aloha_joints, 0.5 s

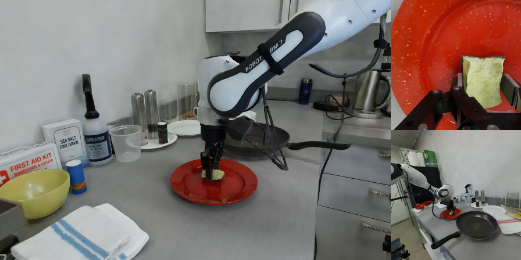R joints 14 39 -14 -94 11 133 -8, 690 22 26, 1 1 -100, -7 100 1, 47. Camera 422 594 387, 47 -82 -33, -87 -49 -2
[0.242, 0.678, -0.249, -1.643, 0.199, 2.315, -0.146, 0.55]

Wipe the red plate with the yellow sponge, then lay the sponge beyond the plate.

[0.234, 0.729, -0.255, -1.434, 0.200, 2.288, -0.111, 0.09]
